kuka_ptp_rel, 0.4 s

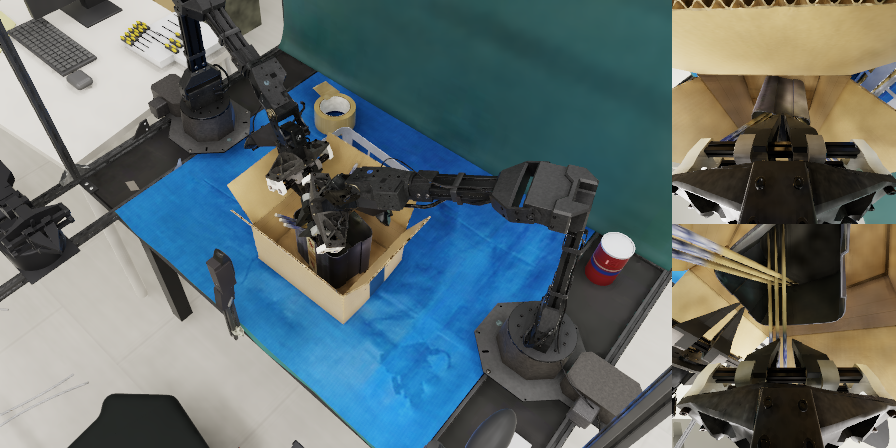R joints 16 7 16 7 35 132, -143 -9 163, -21 49 -85, -55 -77 -32, 15. L joints -9 4 20 1 47 169, -65 50 143, -4 -33 -94, 100 2 -5, 0. Camera -617 -523 1074, 46 41 -79, 67 -74 0

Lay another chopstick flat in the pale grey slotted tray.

R: PTP_REL {A1 0.04, A2 0.12, A3 0.09, A4 -0.01, A5 -0.21, A6 0.05}
R: GRIP(13.6)
L: PTP_REL {A1 0.08, A2 -0.10, A3 0.14, A4 -0.03, A5 -0.03, A6 0.10}
